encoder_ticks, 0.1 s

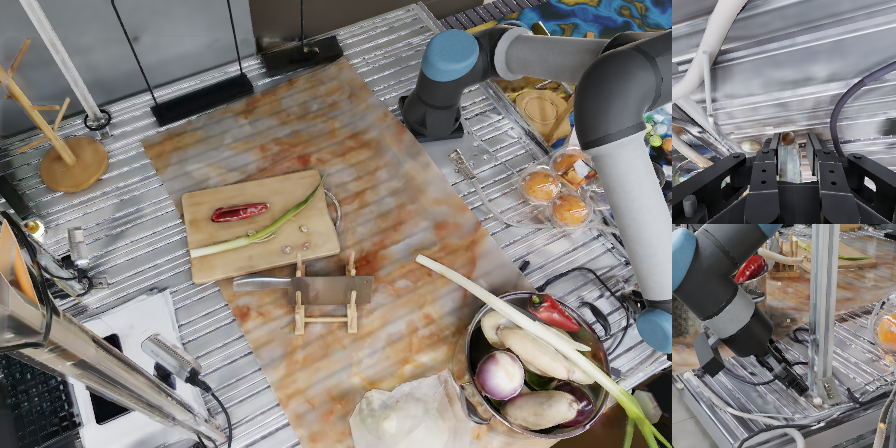R joints -165 -36 64 -80 -83 9, 558 322 22, -61 -4 -79, 7 -100 0, 24. Camera 787 -430 1036, -45 11 -89, 17 98 4
173,1633,2771,1140,1102,2147,24

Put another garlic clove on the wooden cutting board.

167,1629,2776,1140,1100,2147,24
